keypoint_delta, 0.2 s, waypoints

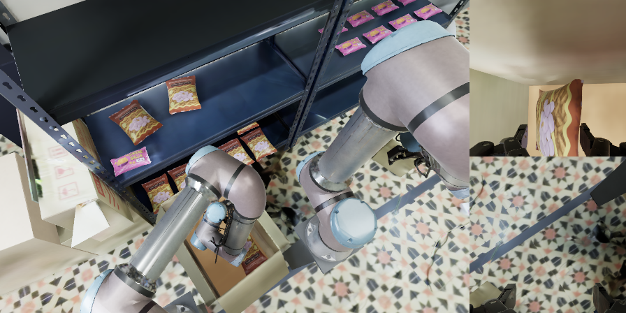R 605 886 420, 0 100 2, -100 0 7, 87. L -73 1333 378, -1 95 32, 55 27 -79, 62. Camera 1481, 0 89 45, 100 0 0

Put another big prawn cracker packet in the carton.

R500500500495501500504500500 L508513491523503467494504509
